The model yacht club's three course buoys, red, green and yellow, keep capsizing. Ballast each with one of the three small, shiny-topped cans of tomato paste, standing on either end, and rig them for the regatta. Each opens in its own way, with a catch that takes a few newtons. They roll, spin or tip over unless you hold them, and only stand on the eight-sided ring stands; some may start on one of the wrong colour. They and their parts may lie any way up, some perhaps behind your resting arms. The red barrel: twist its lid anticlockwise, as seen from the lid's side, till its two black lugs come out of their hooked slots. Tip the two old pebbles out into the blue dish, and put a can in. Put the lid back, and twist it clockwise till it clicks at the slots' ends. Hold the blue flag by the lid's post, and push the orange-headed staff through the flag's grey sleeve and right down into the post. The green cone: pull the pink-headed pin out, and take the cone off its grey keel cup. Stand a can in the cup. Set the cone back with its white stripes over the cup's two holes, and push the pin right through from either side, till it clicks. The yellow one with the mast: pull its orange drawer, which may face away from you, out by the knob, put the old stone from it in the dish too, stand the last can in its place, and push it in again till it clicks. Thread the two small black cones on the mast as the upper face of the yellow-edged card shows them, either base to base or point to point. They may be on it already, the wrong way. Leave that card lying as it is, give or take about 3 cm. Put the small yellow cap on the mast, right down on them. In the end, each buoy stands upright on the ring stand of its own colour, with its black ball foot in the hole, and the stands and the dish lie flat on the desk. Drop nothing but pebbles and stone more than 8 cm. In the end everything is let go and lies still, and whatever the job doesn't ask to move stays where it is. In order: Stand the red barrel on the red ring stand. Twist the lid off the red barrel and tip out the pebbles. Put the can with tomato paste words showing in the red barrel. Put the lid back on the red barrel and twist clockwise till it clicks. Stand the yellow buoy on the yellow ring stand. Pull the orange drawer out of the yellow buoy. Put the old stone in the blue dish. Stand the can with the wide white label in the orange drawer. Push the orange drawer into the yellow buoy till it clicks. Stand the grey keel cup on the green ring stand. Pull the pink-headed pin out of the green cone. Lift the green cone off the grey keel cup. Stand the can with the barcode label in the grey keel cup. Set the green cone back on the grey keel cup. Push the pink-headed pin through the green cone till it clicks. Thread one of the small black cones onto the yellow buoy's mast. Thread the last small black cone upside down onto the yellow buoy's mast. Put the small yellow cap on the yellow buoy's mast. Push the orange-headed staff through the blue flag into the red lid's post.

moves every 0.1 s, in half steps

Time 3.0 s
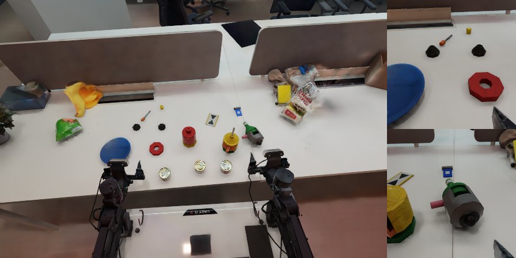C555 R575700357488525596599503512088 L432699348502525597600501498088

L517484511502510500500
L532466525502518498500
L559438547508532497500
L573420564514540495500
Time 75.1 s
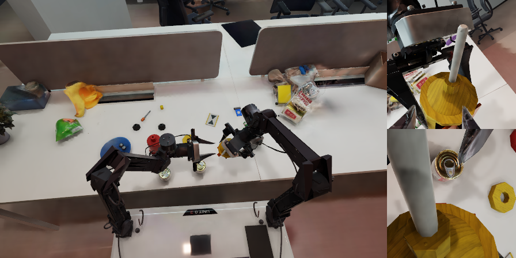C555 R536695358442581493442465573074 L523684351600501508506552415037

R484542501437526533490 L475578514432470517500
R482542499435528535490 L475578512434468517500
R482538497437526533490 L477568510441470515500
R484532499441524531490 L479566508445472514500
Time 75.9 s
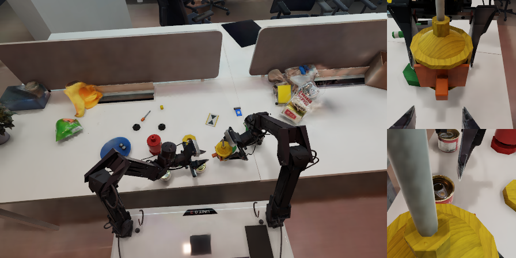C555 R532706360418551475469497595074 L516704354592528529530501405037

R497498492492502503490
R497498492492502503490
R497498492492502503490
R499498492492502503490
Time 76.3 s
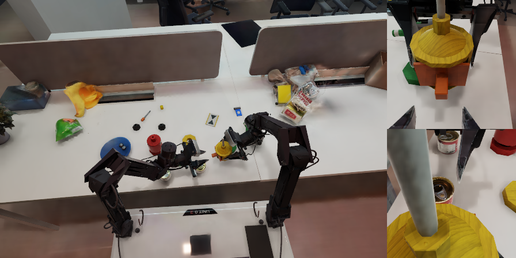C555 R532706360417550475469498595074 L516704354591528529530500405037

R499498492492502501490
R500500494
hold
hold
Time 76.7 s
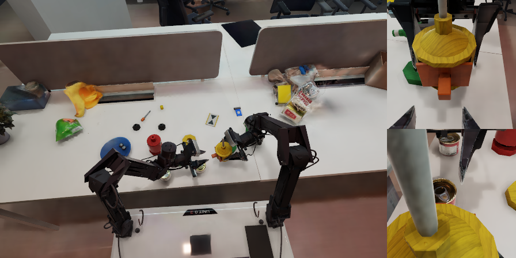C555 R532706359417549474470500595074 L516704354591528529530500405037

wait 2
L520506502
L538512503498498500500
L546514508
L541508513
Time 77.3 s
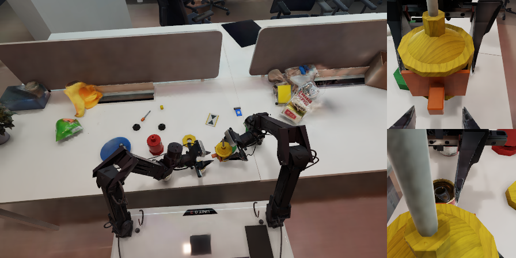C555 R532706359417549474470500595074 L523706355592529528530499405037

L531504514
L525504512
L515502507
L506498504
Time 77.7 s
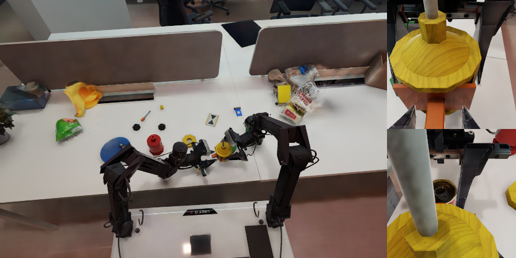C555 R532706359417549474470500595074 L527708356591529529530499405037

L502496502
L502496504
L502496504502498498463
L500498502502498498463
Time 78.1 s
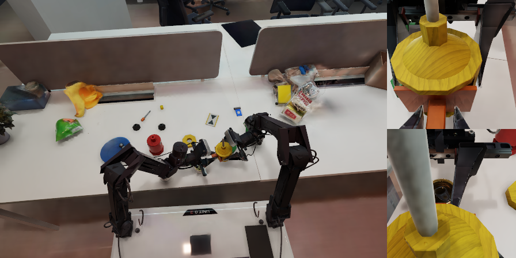C555 R532706359417549474470500595074 L527707356591528529531499405019

L500498502502498498477
L500500500500500500487
L500500500500500500487
L500500500500500500487
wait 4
L481504492
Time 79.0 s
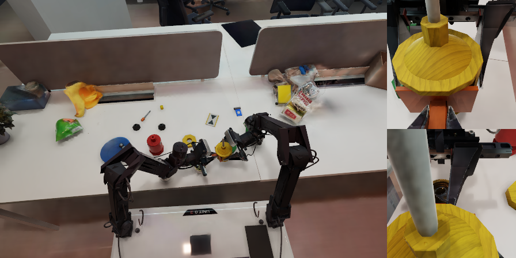C555 R532706359417549473470501595074 L527707356591528530531500405014

L461508487
L445512482
R506504504 L439516479
L443512479
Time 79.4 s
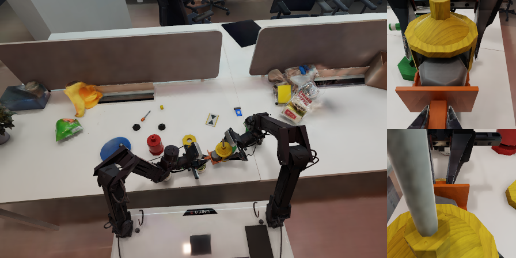C555 R532706359417549474470501596074 L517709353591528530532499405014

L445508480
L445502480
R498496500 L443496479
L447476506502500504490
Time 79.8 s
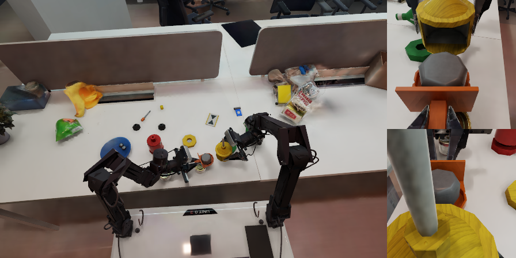C555 R532706359417549474470501596074 L506710351590529531533498406014

L453460532499498510490
L490476571497494516490
L527504594494492522490
L542552574495494518490
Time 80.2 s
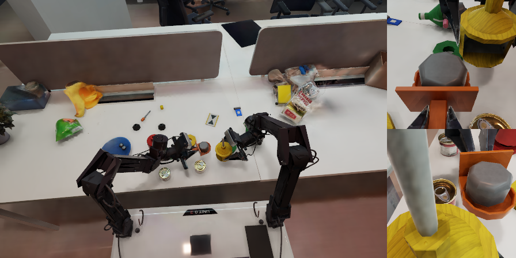C555 R532706359417549474470501595074 L506707365586537535538500408014

L541582545497496510490
L529580516
L519552512
L511522513506500494490
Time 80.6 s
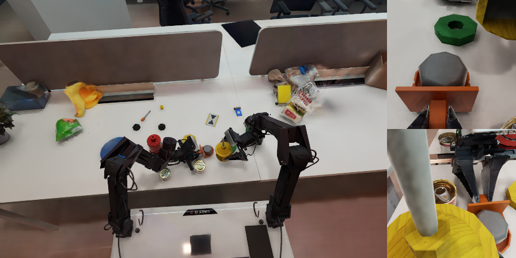C555 R532706359417549474470501595074 L510722368583543535539500408014

L507516509504500496490
L506504504
L504498502
hold
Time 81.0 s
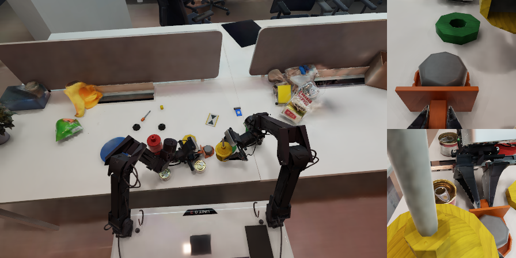C555 R532706359417549474470501595074 L511724369584541536539501408014

hold
L500496500502502498521
L500498500502502498521
L500498500500502498517
hold
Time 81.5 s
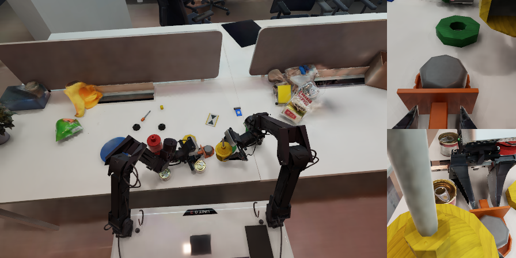C555 R532706359417549474470501595074 L511723369584540536539501408033

hold
hold
hold
hold
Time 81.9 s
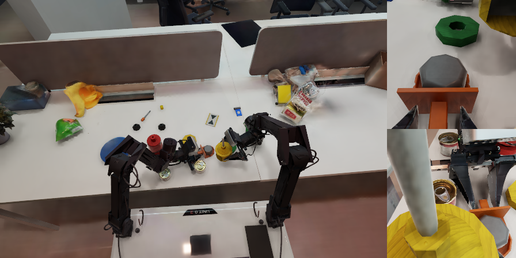C555 R532706359417549474470501595074 L511723369585540536539501408033

hold
hold
hold
R517502491500504500490 L481486492500500502533
R535502485500508500490 L459470485500498502533
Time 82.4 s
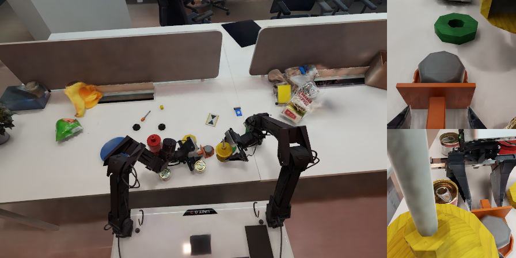C555 R532706358417549474470501595074 L510723368584541535538500408046

R552502476500512500490 L474430498495498508520
R560504473500512500490 L501400516491498513500
R552504476500510498490 L528390530482496529500
R542506479500506498490 L534402533471494542500
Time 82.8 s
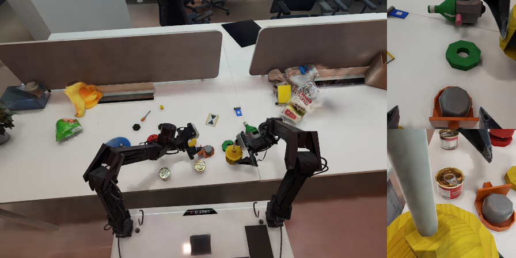C555 R543705355414548482479500598074 L510704373581547535540499408065

R521506488 L533472517463494561500
R509506491 L528532502462496573500
R504506494 L512580481463500581500
R504506494 L496576470472504578500
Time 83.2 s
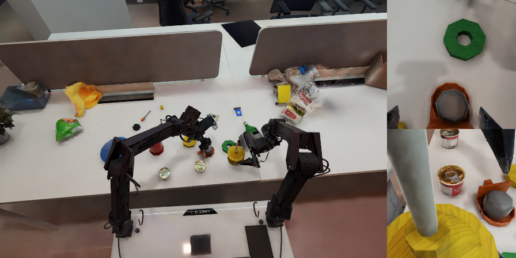C555 R545705354414548483480499598074 L518704375551584520541496409065

R504506494 L488548471483504561500
R504508494 L484530475488506545500
R502506496 L485514485494504526500
R502504498 L486506495499502512500
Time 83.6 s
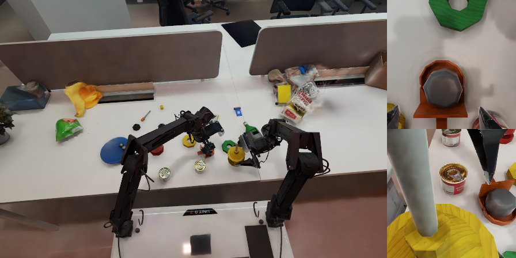C555 R545706353414549482480500598074 L517710372531594512539499408065

L492500499
L496498502
L496498502
L496498502
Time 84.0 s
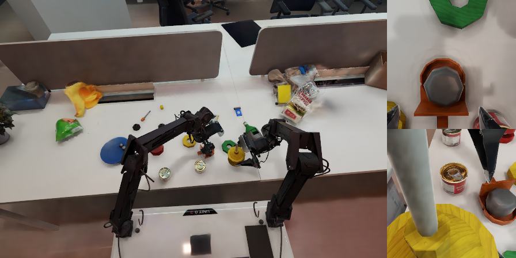C555 R545706353415549482480500598074 L517710372530595512539500408065

hold
hold
hold
hold
L508522501
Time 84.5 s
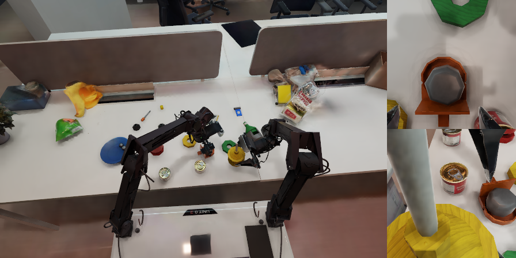C555 R545706353415549482480500598074 L517710372529595512538500408065

L516546503
L520560506
L517562507
L513546509
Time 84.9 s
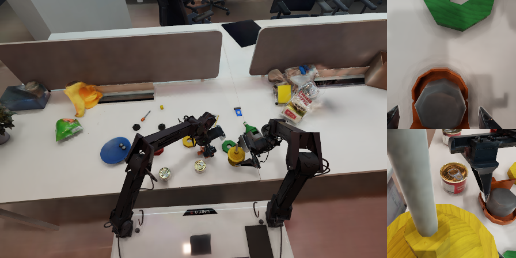C555 R545706353415549482480500598074 L520719373529595512537501407065

L511536507
L508522505
L504512502
L500506500
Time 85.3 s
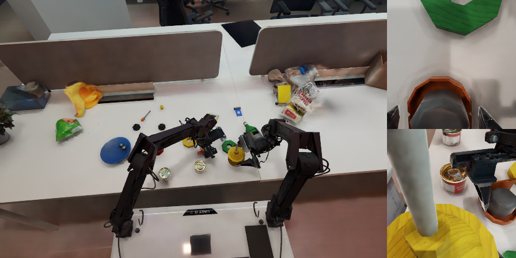C555 R545706353415549482480500598074 L521722373529595513537501407065

L500504500
L500504500498498500460
L500504500498498500460
L500504500500498500460
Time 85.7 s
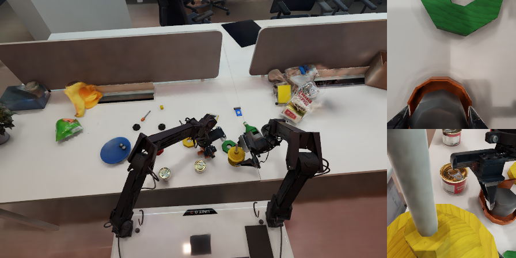C555 R545706353415549482480500598074 L521722373529595513538501407048

L500504500500498500460
L500504500500498500460
L500504500500500500460
hold
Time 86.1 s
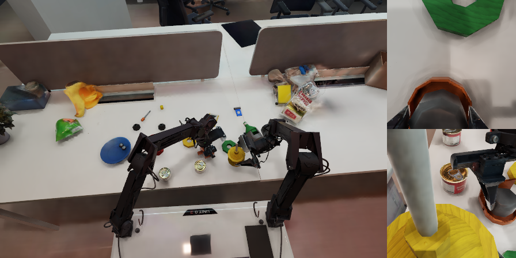C555 R545706353415549482480500598074 L521722373529595513539501408048

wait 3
L500478498
L498456498
L494436500500498500490
L490422503500494500490
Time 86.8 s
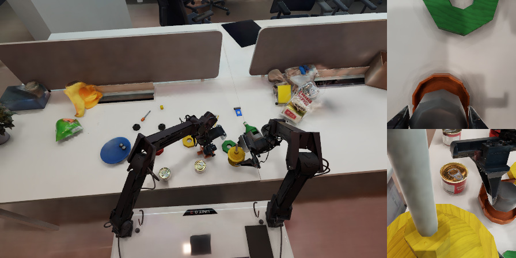C555 R545706353415549482480500598074 L520717373528595512539500408048

L461412515498476500490
L430410527494458502490
L403402538492442503490
L392396542492434503490
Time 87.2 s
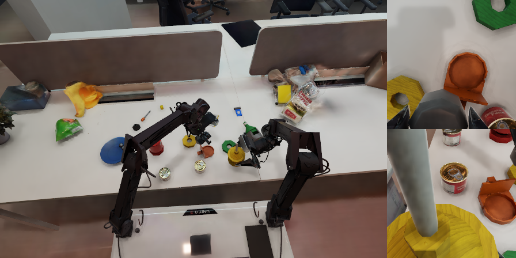C555 R545706353415549482480500598074 L508701380523596516562498421048

L387398537492430503490
L385404533492430503490
L379438535490426503490
L375474536490422503490
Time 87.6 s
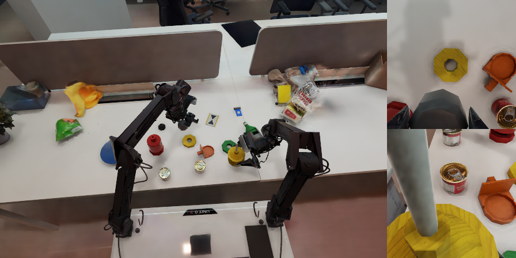C555 R545706353415549482480500598074 L488686388514597521590497456048

L371514530490418505490
L371528528494418504490
L372530522498418504490
L374524518504418502490
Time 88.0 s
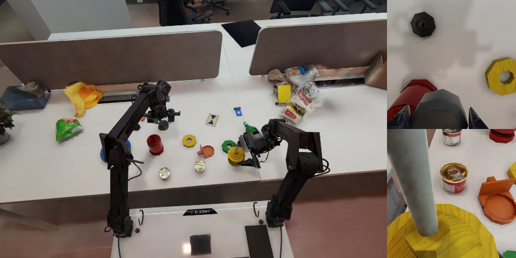C555 R545706353415549482480500598074 L464694393499598518600499507048

L373524508506418502490
L372526500506418504490
L372526490506418504490
L373528482506418504490
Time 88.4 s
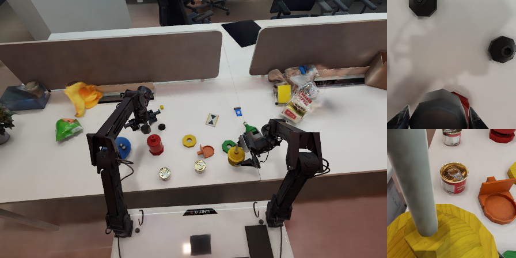C555 R545706353415549482480500598074 L440702392488598515584502555048

L376528470508418507490
L377528462509418509490
L379528452509418509490
L384528447511420511490
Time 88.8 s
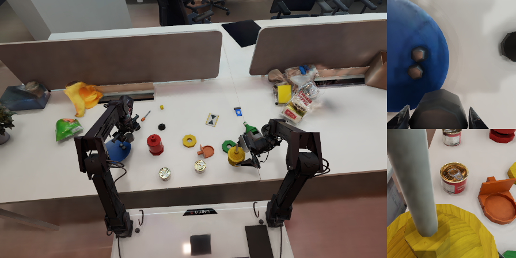C555 R545706353415549482480500598074 L417709384477597508546503589048

L396526444509426511490
L410524445509434511490
L445532466507458509490
L469542484506478506490
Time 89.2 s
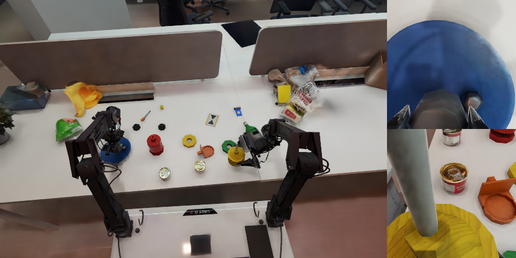C555 R545706353415549482480500598074 L403717375471596502513501599048

L488538499504492504490
L492530501
L498518500
L500506498
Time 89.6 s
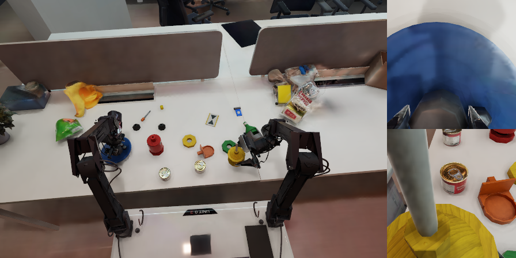C555 R545706353415549482480500598074 L402722375469595503510500599048

L498496500
L498496500
L498496498500498500521
L498496498500498500521
